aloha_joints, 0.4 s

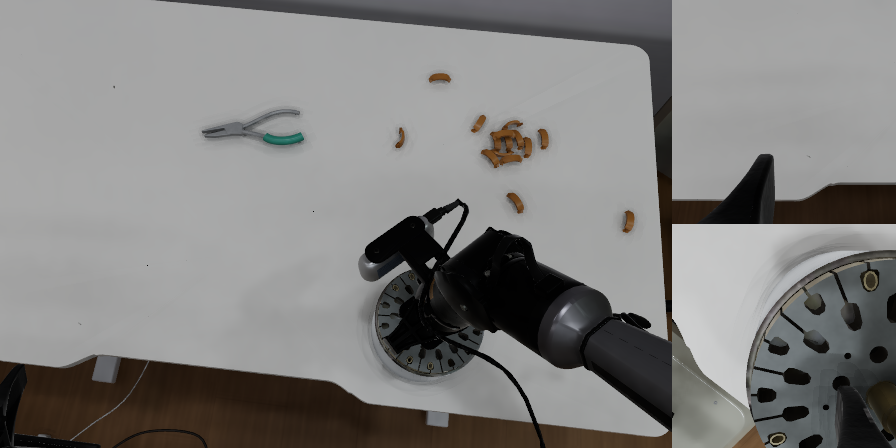R joints 42 99 -52 -2 42 1, 224 -101 122, 5 5 -100, 68 -73 0, 31. L joints 1 0 -28 3 72 1, 90 322 279, 74 6 -68, 3 -100 -5, 100. Camera 84 -7 787, 33 4 -94, 12 -99 0
[0.010, 0.008, -0.495, 0.061, 1.261, 0.016, 1.00, 0.740, 1.735, -0.909, -0.027, 0.729, 0.022, 0.31]

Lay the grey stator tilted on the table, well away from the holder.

[0.010, 0.008, -0.495, 0.061, 1.261, 0.016, 1.00, 0.736, 1.754, -0.912, -0.028, 0.729, 0.023, 0.32]
